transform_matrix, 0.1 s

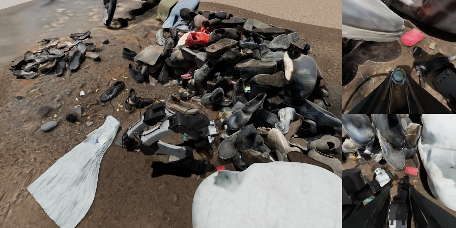R 39 -307 268, 23 -61 -76, -93 -38 2, 40. L 106 -350 54, -38 -70 -61, -87 50 -3, 29. Camera -414 -250 1008, 60 20 -78, 31 -95 0
right matrix: 0.298 -0.926 0.232 0.039 -0.695 -0.377 -0.612 -0.307 0.654 0.021 -0.756 0.268; gripper: 0.040
left matrix: -0.318 -0.868 -0.381 0.106 -0.515 0.496 -0.699 -0.350 0.796 -0.026 -0.605 0.054; gripper: 0.029

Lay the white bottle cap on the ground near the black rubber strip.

right matrix: 0.226 -0.944 0.239 0.040 -0.644 -0.329 -0.690 -0.321 0.731 0.002 -0.683 0.284; gripper: 0.041
left matrix: -0.320 -0.849 -0.420 0.091 -0.512 0.528 -0.678 -0.367 0.797 -0.002 -0.603 0.028; gripper: 0.019
